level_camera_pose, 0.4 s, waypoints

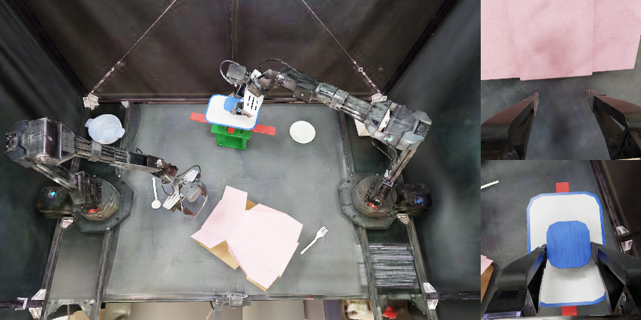R -8 803 564, -62 77 13, 21 1 98, 51. L -126 987 282, 55 75 -36, -55 0 -83, 59. Camera 1033, 1 91 42, 100 -1 0
R498701391438577513521501598051 L469747320555575464445500417059

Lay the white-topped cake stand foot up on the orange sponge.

R498701391438577513522501598073 L468747320555575464445500417058
